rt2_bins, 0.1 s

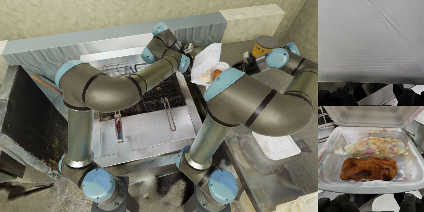R 543 -353 249, 18 68 -71, 97 -25 0, 69. L 587 -180 243, -17 -62 -76, -97 26 1, 69. Camera -150 -7 982, 57 2 -82, 1 -100 -1

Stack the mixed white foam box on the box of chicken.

0 131 125 125 127 128 130 55 129 126 125 128 128 130 55
